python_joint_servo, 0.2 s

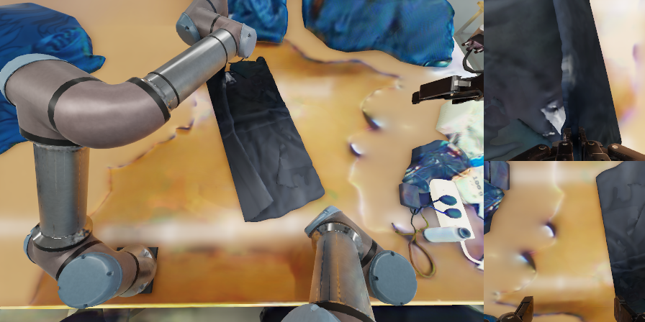R joints 44 -126 111 -94 -71 -41, 374 -430 408, 45 1 -89, 2 100 2, 88. L joints 59 -45 56 -110 -84 -30, 791 78 149, 19 1 -98, 0 100 1, 9. Camera 77 1 759, 39 -1 -92, -1 -100 0
right.servo_j([0.763, -2.191, 1.940, -1.645, -1.235, -0.720])
right.gripper.move(0.088)
left.servo_j([1.037, -0.784, 0.980, -1.918, -1.474, -0.517])
left.gripper.move(0.009)

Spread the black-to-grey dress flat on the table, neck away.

left.servo_j([1.058, -0.879, 1.095, -1.973, -1.433, -0.595])
left.gripper.move(0.000)
